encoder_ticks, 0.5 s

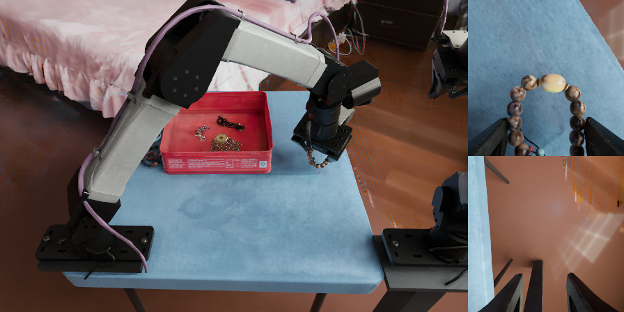R joints -10 67 63 -66 -3 -10, 243 -345 193, 32 0 -95, -1 -100 0, 33. L joints -66 130 102 -47 -10 -29, 231 -128 43, 26 -15 -95, -57 -82 -3, 55. Camera -314 47 557, 72 3 -70, 2 -100 -1
1931,2815,2760,1291,2010,1938,33,1300,3531,3205,1515,1935,1717,55

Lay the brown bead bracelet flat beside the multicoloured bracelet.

1931,2815,2760,1291,2010,1938,33,1375,3112,2809,1526,1952,1771,54
